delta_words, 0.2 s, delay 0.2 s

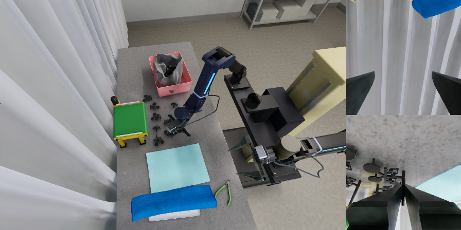R -2 900 435, -50 77 -40, 63 0 -78, 4. L 234 644 202, -98 10 -17, 18 9 -98, 86. Camera 934, 0 84 54, 100 0 0

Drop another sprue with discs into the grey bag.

R left 6 up 81 away 32 cw 2 close 4 L right 0
